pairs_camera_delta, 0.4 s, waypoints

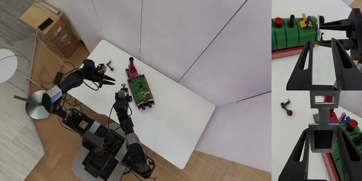R -76 -3 1061, 0 -80 59, 100 -6 -8, 35. L -144 -55 1001, 91 24 35, 1 81 -58, 26. Camera 1323, 0 -26 -97

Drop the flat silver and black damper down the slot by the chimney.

R: position x=-1 y=-2 z=-5 rotation rx=+0.7 ry=-0.1 rz=-0.2 grip=-35 | L: position x=+0 y=+0 z=+0 rotation rx=-0.2 ry=-0.1 rz=+0.0 grip=+1
